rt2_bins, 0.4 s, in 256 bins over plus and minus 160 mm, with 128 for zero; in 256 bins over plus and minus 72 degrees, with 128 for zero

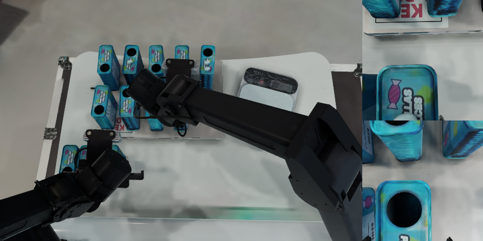R 328 39 117, 46 -4 -89, -7 -100 1, 51. L 188 197 87, 52 1 -85, 0 -100 -1, 35. Camera 0 1 872, 36 5 -93, 3 -100 -4

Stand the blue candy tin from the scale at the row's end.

0 133 127 122 128 128 128 107 128 128 128 128 128 128 188
